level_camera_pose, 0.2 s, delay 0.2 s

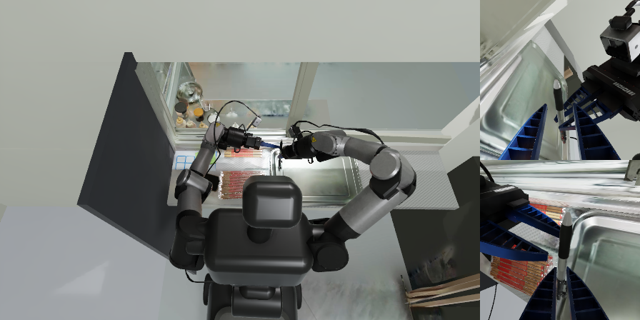R 162 1076 585, -48 84 24, 87 44 22, 12. L 142 1056 627, 97 13 -19, 1 -86 -52, 34. Camera 1195, -2 88 47, 100 2 0
R540769396452584524587544522012 L535764407597513481501414448034

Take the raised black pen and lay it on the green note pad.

R540769396452584524587544522005 L538765406597513481501414448028
